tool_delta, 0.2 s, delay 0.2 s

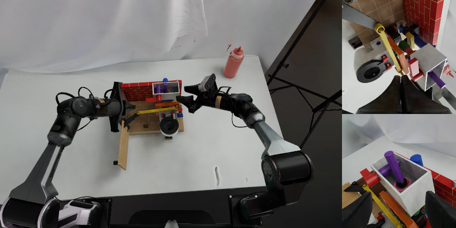R 43 686 407, -86 32 39, 48 31 82, 60. L -148 664 341, 53 75 41, 11 -54 84, 0. Camera 940, -1 91 42, 100 1 0

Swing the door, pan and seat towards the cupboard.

R470498496503496525501 L525438487505511518500
